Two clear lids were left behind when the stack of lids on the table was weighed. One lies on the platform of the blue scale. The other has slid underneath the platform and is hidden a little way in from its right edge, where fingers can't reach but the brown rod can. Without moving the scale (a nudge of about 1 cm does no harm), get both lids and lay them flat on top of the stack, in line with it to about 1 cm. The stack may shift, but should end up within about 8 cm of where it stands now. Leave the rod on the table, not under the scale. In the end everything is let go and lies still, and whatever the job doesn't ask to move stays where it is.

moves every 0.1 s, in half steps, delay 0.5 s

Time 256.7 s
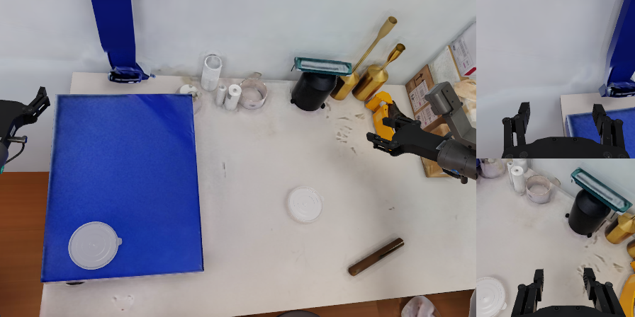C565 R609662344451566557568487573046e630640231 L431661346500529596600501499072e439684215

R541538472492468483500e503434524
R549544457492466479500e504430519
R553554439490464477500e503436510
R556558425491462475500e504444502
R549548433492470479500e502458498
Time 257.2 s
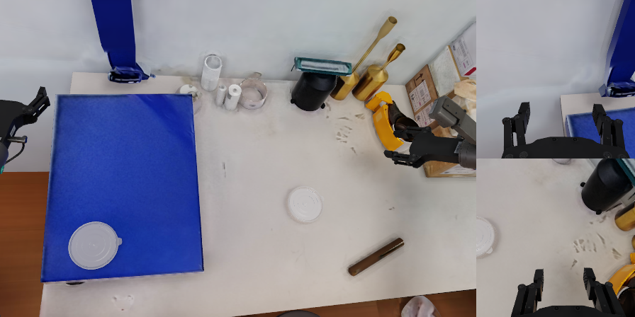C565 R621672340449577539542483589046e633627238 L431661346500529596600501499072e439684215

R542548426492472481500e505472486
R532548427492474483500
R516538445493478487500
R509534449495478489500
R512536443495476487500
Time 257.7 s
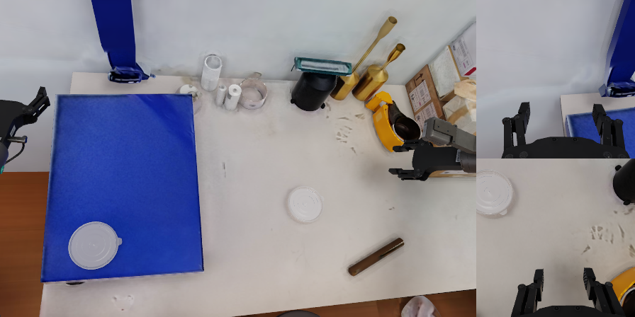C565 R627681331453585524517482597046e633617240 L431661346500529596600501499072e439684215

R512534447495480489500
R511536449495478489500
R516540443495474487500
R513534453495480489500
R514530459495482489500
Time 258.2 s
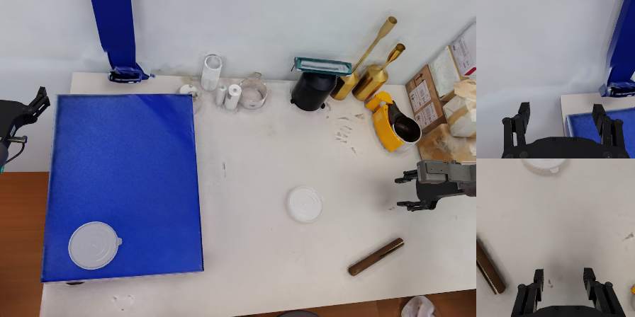C565 R633691314461592509492487599046e635614236 L431661346500529596600501499072e439684215

R516530463495480489500
R516528465495480489500
R508518477497488494500
R508516483496490496500
R512516483497488494500
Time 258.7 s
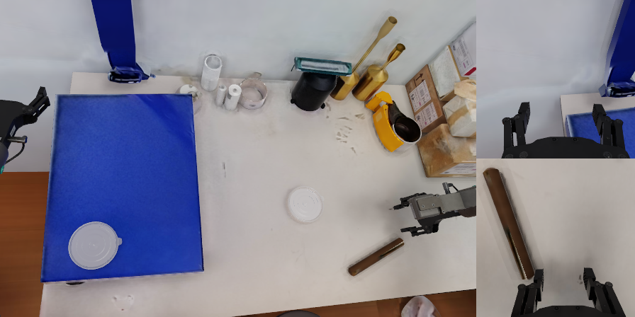C565 R637699304470595500473491596046e636614232 L431661346500529596600501499072e439684215

R510516485499490494500
R505512488498492496500
R505510486498494498500
R505510488498494498500
R507510489498492496500
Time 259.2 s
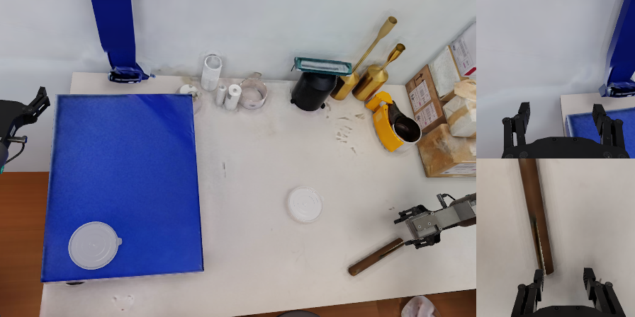C565 R641704298477597494461497592046e636614231 L431661346500529596600501499072e439684215

R507510489498492496500
R503508490
R501504494
hold
hold
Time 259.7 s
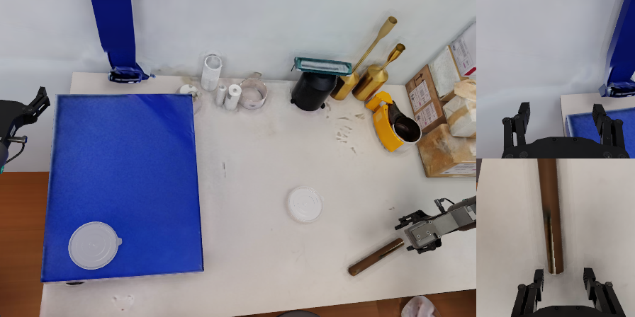C565 R643706295481598492454499589046e636614230 L431661346500529596600501499072e439684215

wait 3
R498506496
R496512496
R496512496498498500500
R496510496
R496512498
R498512498
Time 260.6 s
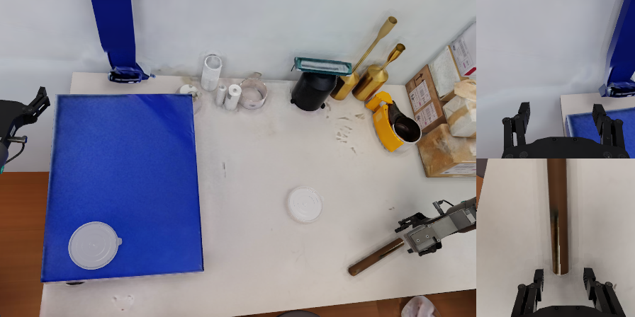C565 R643707295482598491453499588046e636614230 L431661346500529596600501499072e439684215

R498512500
R498512502
R498510500
R500512500
R500514502
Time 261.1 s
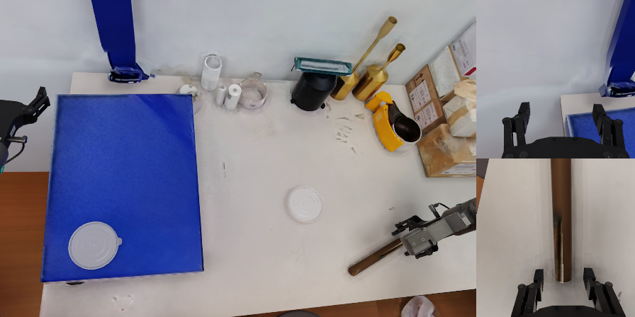C565 R642710293482598490452500588046e636615230 L431661346500529596600501499072e439684215

R500512500
R500510500
R502510500
R502508502
R500508502
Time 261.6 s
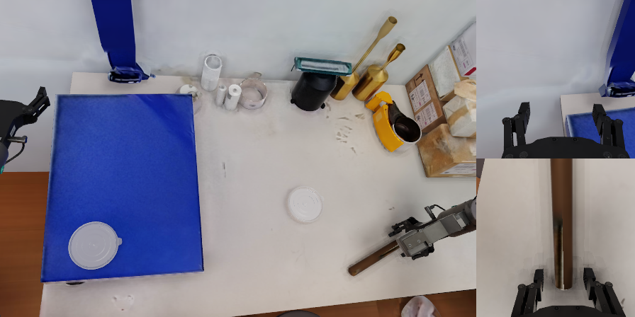C565 R642713293482598490452500588046e636615231 L431661346500529596600501499072e439684215

R500506502
R502506500
R502508500
R500508502
R500500500
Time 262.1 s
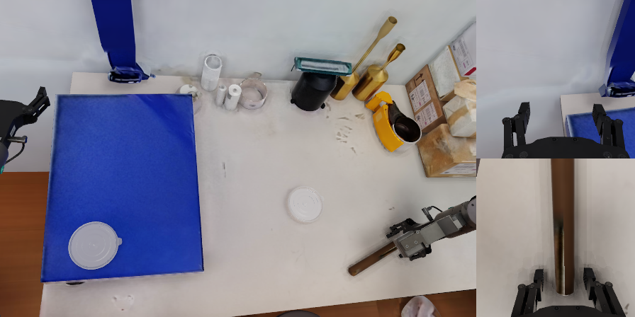C565 R642715293482598490452500588046e635615232 L431661346500529596600501499072e439684215

hold
hold
hold
hold
R500500502500500500460
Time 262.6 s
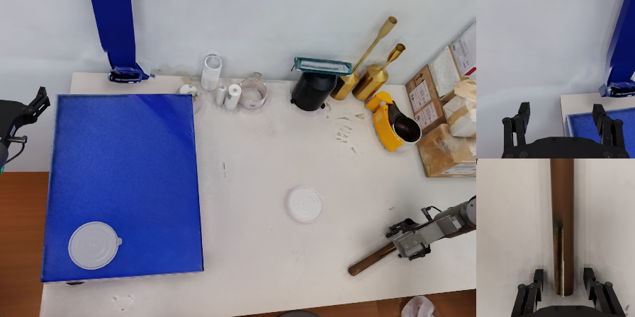C565 R642716293482598490452500588046e635615233 L431661346500529596600501499072e439684215

R500500502500500500460
R500500502500500500466
R500500502500500500479
R500500502500500500479
R500500502500500500479
R498470504
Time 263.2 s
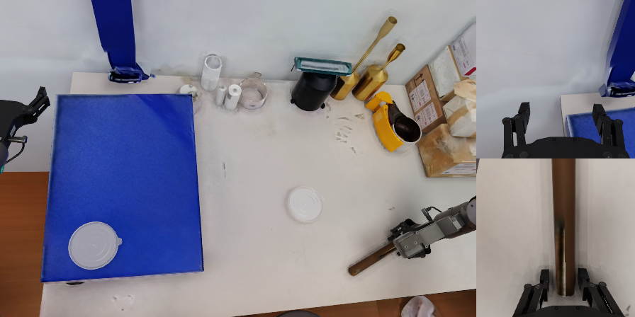C565 R642716293482598490452500588021e635615232 L431661346500529596600501499072e439684215

R493440505
R473428529506504501490
R453432545506506501490
R442458552506506503490
R442482554506508503490
R440494552504508500490
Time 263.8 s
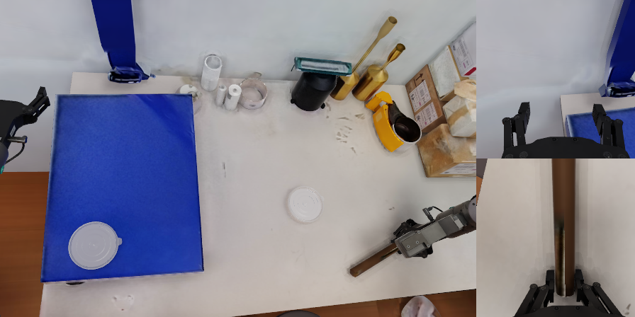C565 R641709293482598489453501588021e635615232 L431661346500529596600501499072e439684215

R460496536
R460496536504504502490
R451496543504508502490
R440496552506508501490
R460496534504504500490
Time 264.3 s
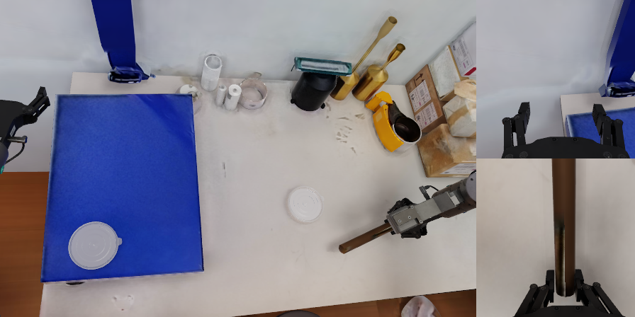C565 R628702305481598493459499591021e635615234 L431661346500529596600501499072e439684215

R460496534504504502490
R453496543504508500490
R442496552506508501490
R460494534504504502490
R460494534504504502490
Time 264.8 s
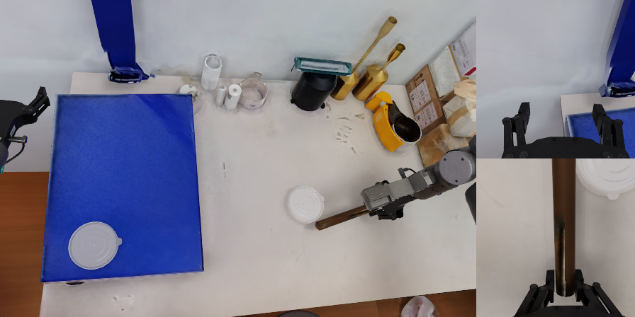C565 R618702313480598496464496593021e633615240 L431661346500529596600501499072e439684215

R453496543504510500490
R440496552504508500490
R462496534
R462496534504506502490
R453496543504510502490
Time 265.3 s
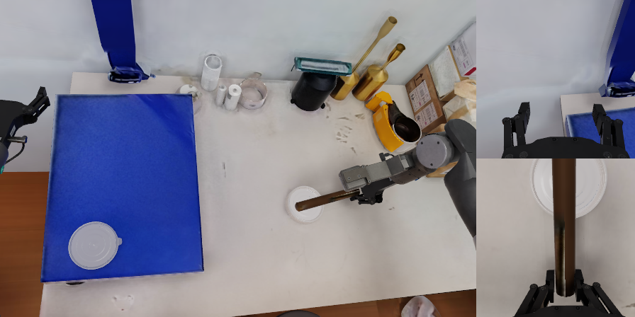C565 R608702322479598499471494595021e631616247 L431661346500529596600501499072e439684215

R440496550504508500490
R462496534504506500490
R462498534504506502490
R455500544504508500490
R440498550504508500490e467492543
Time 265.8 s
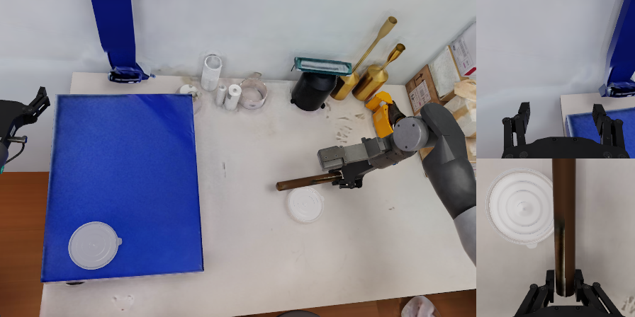C565 R595702332478598503477492597021e627616255 L431661346500529596600501499072e439684215

R463498530504506502490e479488528
R469504529504504500490
R456512536506506499490
R442514540506504501490
R444522534508502501490
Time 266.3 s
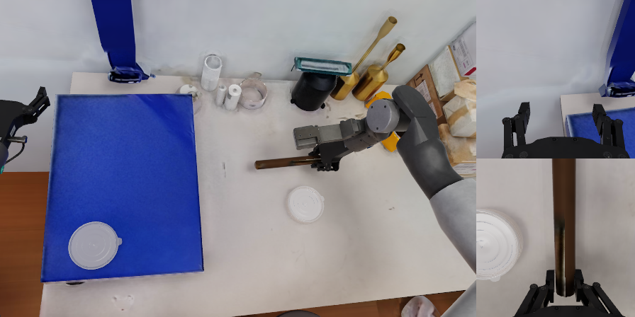C565 R583702342478597507484489598021e621617264 L431661346500529596600501499072e439684215

R444528534510502501490
R451526527508500501490
R451528527508500503490
R447532529510502503490
R451530523508500501490
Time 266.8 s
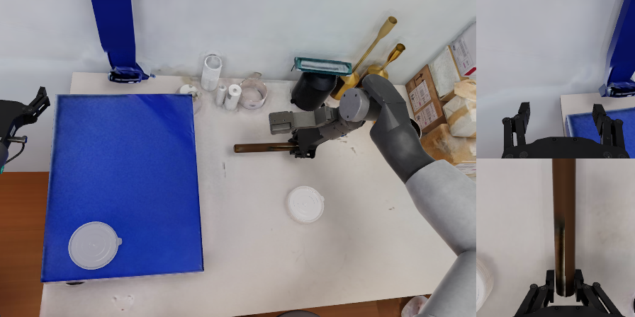C565 R571705351478597513488484598021e614618272 L431661346500529596600501499072e439684215

R448518513
R443510508
R438502502
R442498498
R442498496
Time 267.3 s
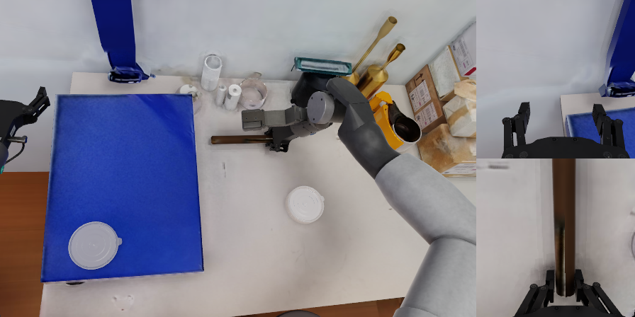C565 R558713357477595520488477597021e607622277 L431661346500529596600501499072e439684215

R440498494e477516510
R446498494500500500490e477516510
R452498493
R462498496
R478498500
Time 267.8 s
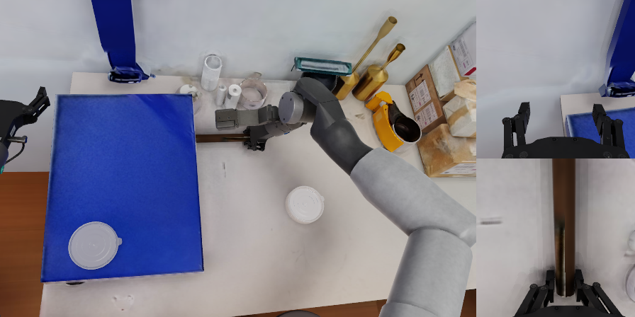C565 R544715357478595520488477596021e600624281 L431661346500529596600501499072e439684215

R482496500
R482498500
R480498500
R482498500
R486498501500500500490
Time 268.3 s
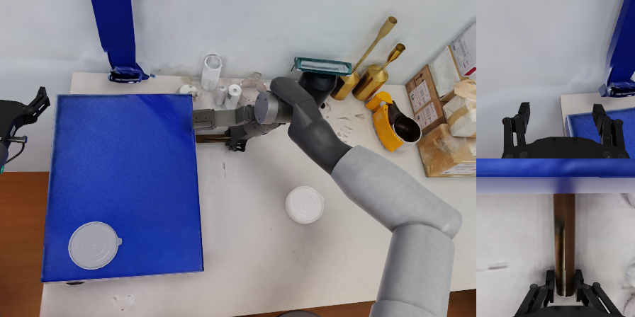C565 R534715356478595520488477597021e595626283 L431661346500529596600501499072e439684215

R486498501
R486498501
R490498501
R494498501
hold
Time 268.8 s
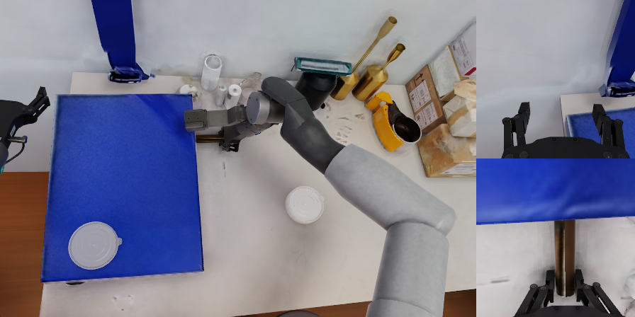C565 R531715356478595520488477597021e594627284 L431661346500529596600501499072e439684215

hold
hold
R484496498502486500490
R468496497502470500490
R479498490502462500490
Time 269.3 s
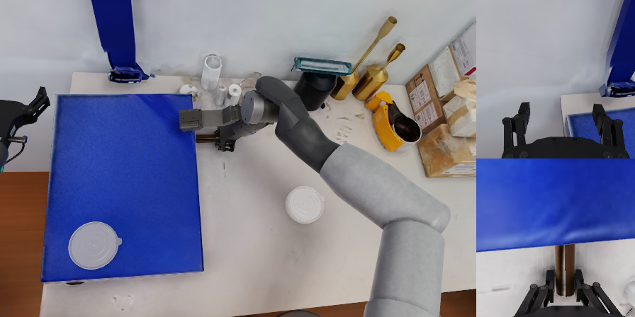C565 R529715355478596520488477597021e592627285 L431661346500529596600501499072e439684215

R497498488502464498490
R512500483500464498490
R514498481500464498490
R522500478500466496490
R523500474498464496490
R528500467495476493490
R536500466491488491490
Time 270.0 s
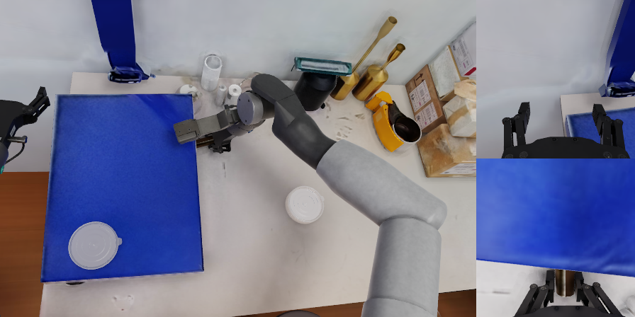C565 R523714352472595513458476587021e591625285 L431661346500529596600501499072e439684215

R538500462489494491490
R536500462489498489490
R539500458489502489490
R541500454487504489490
R546500448487510489490
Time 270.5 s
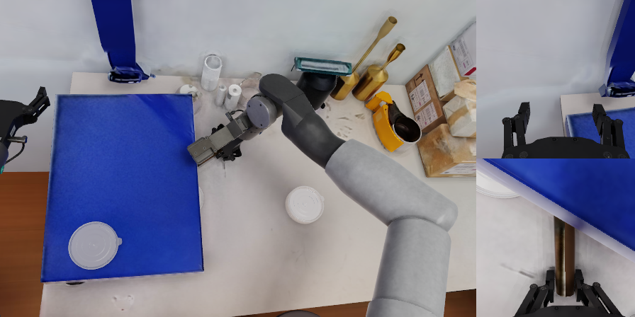C565 R529714344474596502437481575021e594623285 L431661346500529596600501499072e439684215

R546500446487514491490
R544500442492516495490
R542500444498518498490
R538500440500516498490
R537500437500516500490e553480457
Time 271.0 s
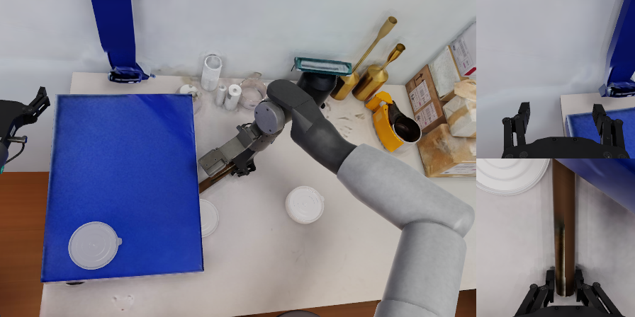C565 R539715333483598492439496579021e600621281 L431661346500529596600501499072e439684215

R535500435500516500490e551482455
R535500437500514498490
R529498435500508500490
R529498435500506500490
R529500435
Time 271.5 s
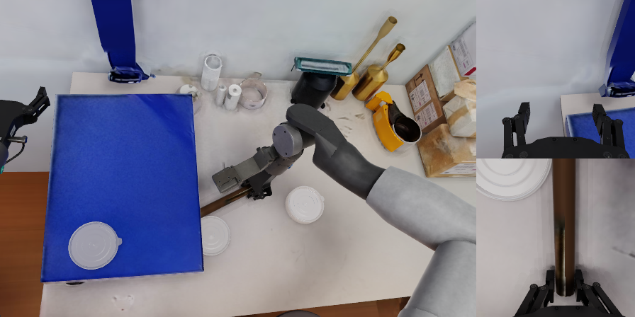C565 R549715319484598492452499588021e612619273 L431661346500529596600501499072e439684215

R527500434
R525500438
R522500448
R516500459
R508500477
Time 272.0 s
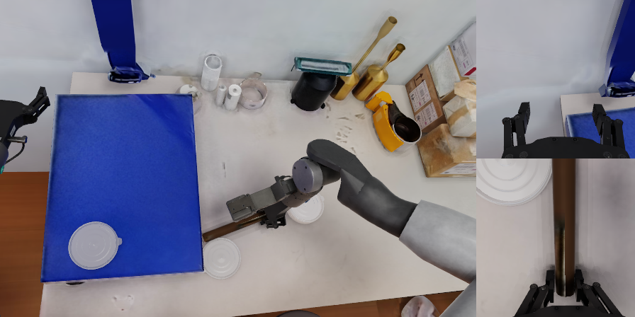C565 R558715303484598494460500592021e623617261 L431661346500529596600501499072e439684215

R508498481
R510498481
R508500479
R506500483
R506500484
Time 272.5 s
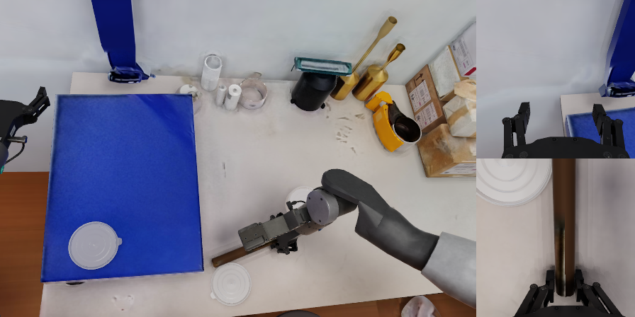C565 R562715291484598493460500592021e629616251 L431661346500529596600501499072e439684215

R508500485
R508500485
R505502486
R503502490
R503500494
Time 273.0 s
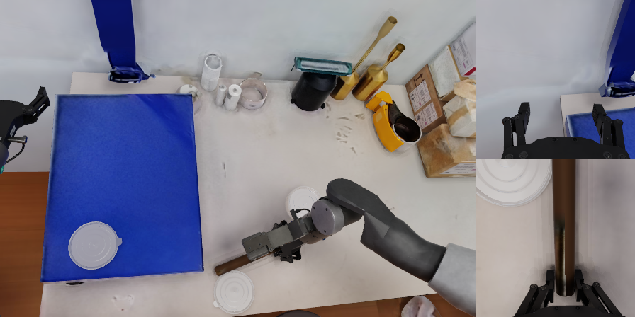C565 R564715287484598493460500592021e631616247 L431661346500529596600501499072e439684215

R500500496
hold
hold
hold
hold
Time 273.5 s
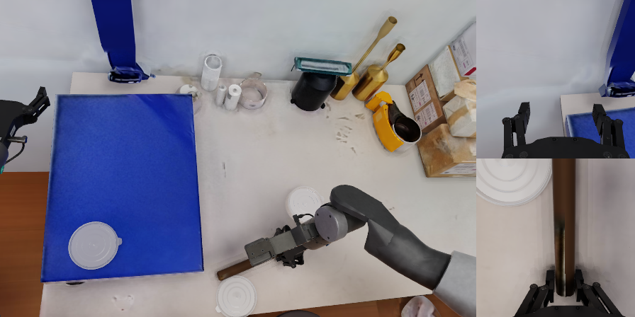C565 R565715285484598494460499592021e632616244 L431661346500529596600501499072e439684215

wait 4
R505500490
R508500481
R508500477
R508500477
R506500484
R501502492
R495504510
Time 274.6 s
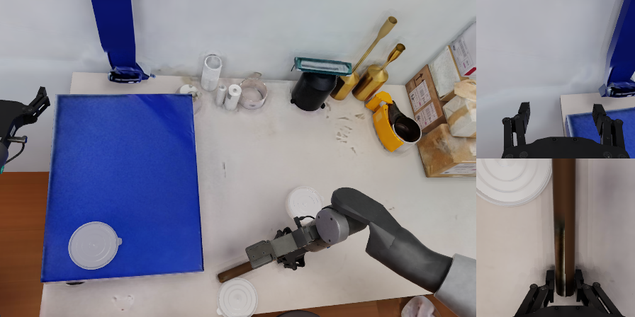C565 R566715283484599494460499592021e633616243 L431661346500529596600501499072e439684215

R490506523
R492504519500500498515
R497500510500500498515
R500500504500500500513
hold
